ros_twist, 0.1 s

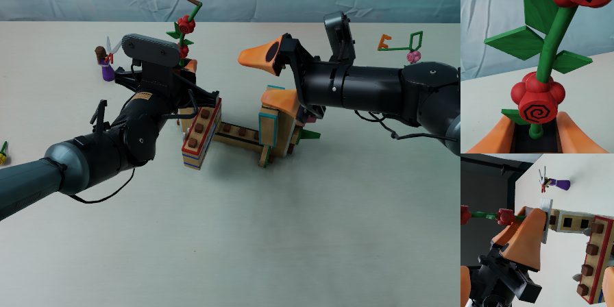R 369 -69 245, 42 82 -39, -1 -43 -90, 97. L 436 57 199, 90 -27 -34, -29 -96 -1, 31. Camera -11 -3 706, 48 -3 -88, -2 -100 2

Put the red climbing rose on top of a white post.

right_twist: {linear: {x: 0.000, y: 0.000, z: 0.000}, angular: {x: 0.00, y: 0.00, z: 0.00}}
right_gripper: {position: 0.097}
left_twist: {linear: {x: -0.001, y: 0.000, z: -0.006}, angular: {x: 0.00, y: 0.00, z: 0.00}}
left_gripper: {position: 0.000}
